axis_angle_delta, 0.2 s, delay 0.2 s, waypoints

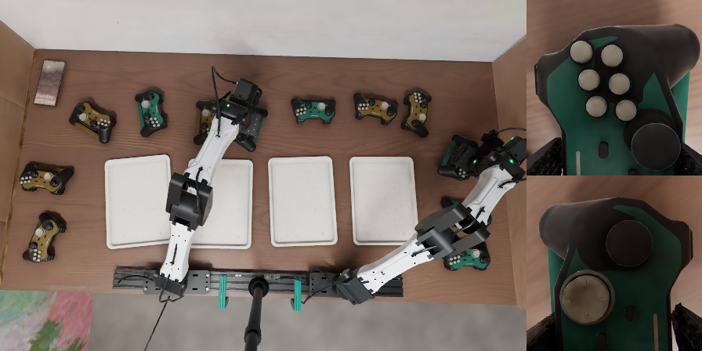R 397 -640 64, 35 -10 -93, -49 -86 -10, 63. L 496 55 68, 21 -13 -97, -28 -96 7, 63. Camera 142 8 1147, 17 -1 -99, 2 -100 1

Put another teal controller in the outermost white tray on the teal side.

right position: -1.3 4.5 7.1; rotation: -0.44 -0.06 0.90 6.2; gripper: 2.3
left position: -1.9 3.8 6.7; rotation: -0.07 -0.33 -0.94 8.6; gripper: 2.1
